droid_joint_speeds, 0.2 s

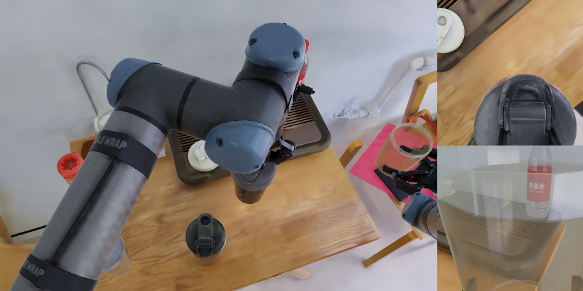R joints -144 -104 -137 -6 158 -66, 339 -576 184, 84 42 -35, 45 -89 0, 78. L joints -130 -105 -68 -98 90 0, 367 -187 361, -1 0 -100, -65 -76 0, 34. Camera 70 -12 1007, 47 -16 -87, -32 -95 0

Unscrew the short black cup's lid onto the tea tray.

[0.57, -0.27, -0.05, 0.10, 0.05, -0.23, 0.57, 0.00, 0.00, 0.00, 0.00, 0.00, 0.00, 1.00]
